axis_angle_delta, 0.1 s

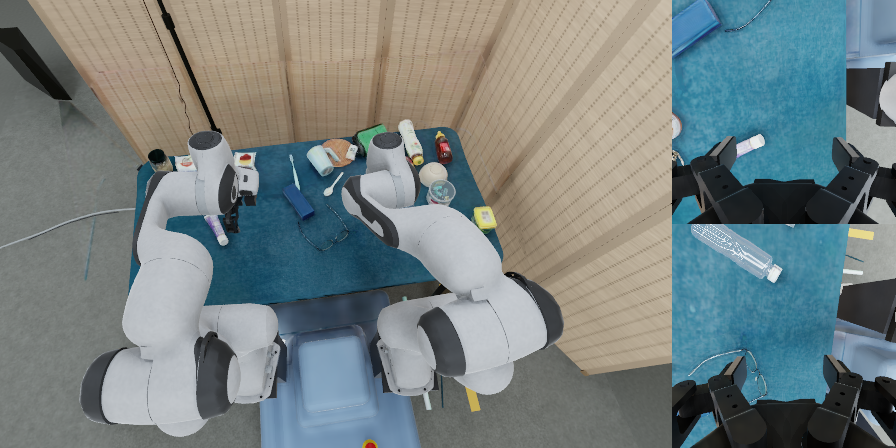R 346 -162 262, -5 -3 -100, -98 -20 6, 70. L 327 254 311, -2 2 -100, -100 0 2, 85. Camera -193 -4 1231, 47 -3 -88, -4 -100 1

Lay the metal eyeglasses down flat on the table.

right position: 0.7 2.8 -2.1; rotation: -0.06 0.44 0.90 3.4; gripper: 6.6
